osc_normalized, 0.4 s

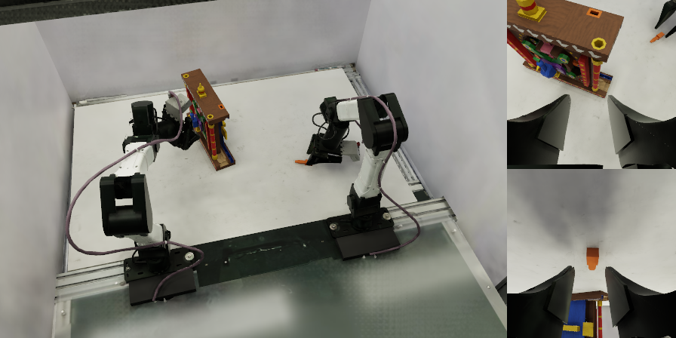R 276 -239 34, 8 17 -98, -94 33 -2, 41. L 322 151 208, 54 -77 -34, -82 -58 0, 50. Camera -595 162 1148, 61 -14 -78, -22 -98 0

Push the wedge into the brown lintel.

[-0.001, -0.001, -0.005, 0.000, 0.000, 0.000, 0.02, 0.000, 0.000, 0.000, 0.000, 0.000, 0.000, -0.18]
